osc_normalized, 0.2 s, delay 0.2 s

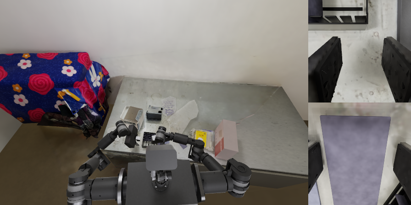R 391 -51 15, 6 1 -100, -16 99 0, 56. L 375 142 89, -6 -33 -94, -99 17 1, 31. Camera -113 35 1246, 62 -4 -79, -5 -100 0

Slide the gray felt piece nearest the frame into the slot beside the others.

[0.002, -0.001, -0.002, 0.000, 0.000, 0.000, -0.30, 0.000, 0.000, 0.000, 0.000, 0.000, 0.000, 0.29]
